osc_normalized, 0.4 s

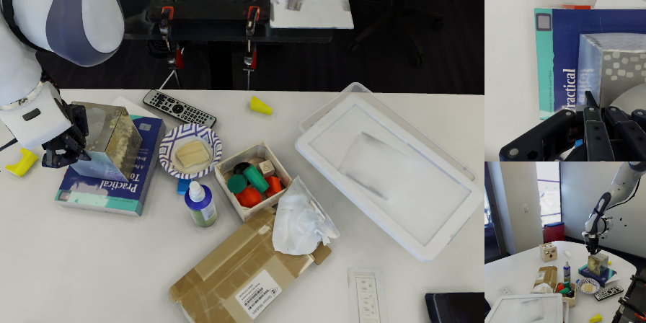R 525 -242 151, 0 0 -100, -99 14 0, 4. Camera 810 64 687, -45 0 -89, 1 100 0

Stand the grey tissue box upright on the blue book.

[0.001, -0.002, 0.001, 0.000, 0.000, 0.000, 0.01]
